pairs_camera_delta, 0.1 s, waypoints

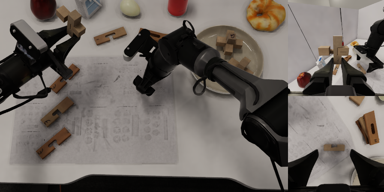R 21 -57 887, -22 21 95, 60 -74 30, 90. L -158 -135 744, 67 -60 43, 70 71 -10, 19. Camera 859, 1 -37 -93

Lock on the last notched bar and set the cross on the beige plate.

R: position x=-5 y=+4 z=+21 rotation rx=+0.2 ry=-0.3 rz=-0.2 grip=+1 | L: position x=+0 y=-1 z=+0 rotation rx=-0.3 ry=+0.3 rz=+0.7 grip=-13
